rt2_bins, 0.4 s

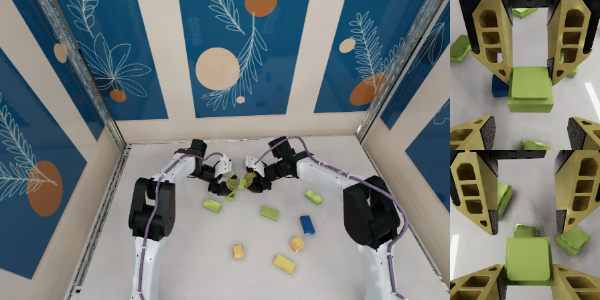R 436 3 93, 7 78 -62, 99 -10 -2, 31. L 441 50 86, -9 -86 -50, -100 9 2, 56. Camera -56 76 814, 68 0 -74, -2 -100 -3

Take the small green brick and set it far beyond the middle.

0 128 128 128 128 128 128 255 127 120 128 128 128 128 102
